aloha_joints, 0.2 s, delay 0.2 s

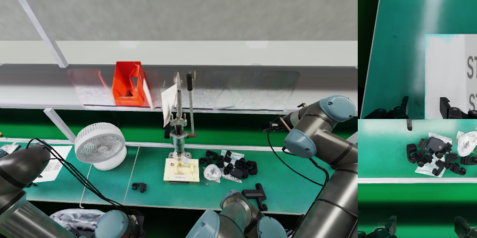R joints 44 -127 111 -95 -69 -42, 375 -387 425, 49 1 -87, 0 100 1, 88. L joints 149 -53 87 -124 -90 141, 237 977 22, 0 -1 -100, 99 14 0, 51. Camera -102 28 963, 70 5 -71, 5 -100 -2
[2.599, -0.916, 1.519, -2.170, -1.570, 2.460, 0.59, 0.767, -2.218, 1.943, -1.663, -1.208, -0.729, 1.00]

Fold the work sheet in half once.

[2.599, -0.909, 1.523, -2.181, -1.570, 2.464, 0.27, 0.767, -2.218, 1.943, -1.663, -1.208, -0.729, 1.00]
